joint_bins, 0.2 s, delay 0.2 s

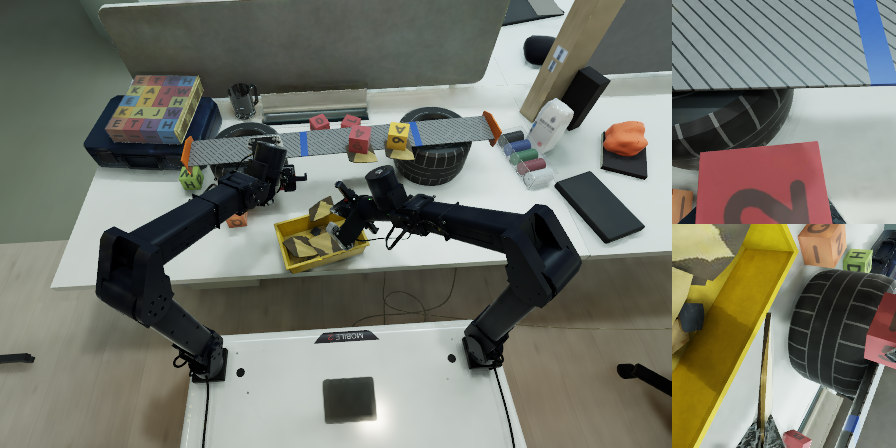R joints 37 89 53 1 -17 -105, 319 8 133, 42 71 -56, 27 50 83, 0. L joints -30 88 66 -21 -23 -19, 402 153 168, 75 1 -66, 2 -100 0, 45. Camera -197 9 858, 55 0 -84, -4 -100 -3

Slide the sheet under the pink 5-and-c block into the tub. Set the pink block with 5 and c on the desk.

133 142 138 113 128 121 0 138 111 100 143 138 138 88
